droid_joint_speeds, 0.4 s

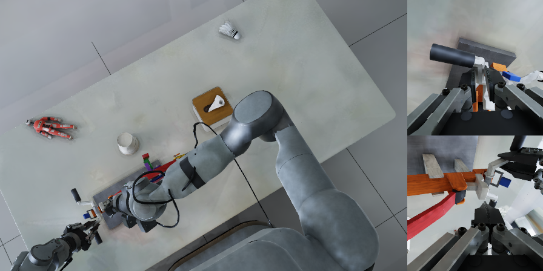R joints 0 81 -76 94 -53 -8 -47, 367 232 146, 34 51 -79, -23 86 46, 0. L joints -8 -14 92 -100 136 -8 -17, 331 292 89, 23 -45 -87, 90 44 1, 12. Camera 143 0 1365, 21 -12 -97, -48 -88 0

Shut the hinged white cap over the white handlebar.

[0.00, 0.00, 0.00, 0.00, 0.00, 0.00, 0.00, 1.00, 0.04, -0.06, 0.01, 0.05, -0.02, 0.03, 0.04, 1.00]
